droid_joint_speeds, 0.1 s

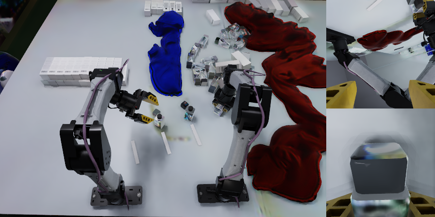R joints -10 126 93 -57 0 29, 404 -276 15, -1 1 -100, -61 -79 0, 34. L joints -2 94 81 -86 58 -59, 260 59 233, -12 -85 -52, 91 -31 29, 56. Camera -109 31 867, 52 -1 -86, -2 -100 0

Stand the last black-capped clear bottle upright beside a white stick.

[-0.03, -0.03, -0.05, 0.09, -0.05, 0.00, 1.00, -0.01, -0.01, 0.01, -0.02, -0.03, -0.03, 0.39]
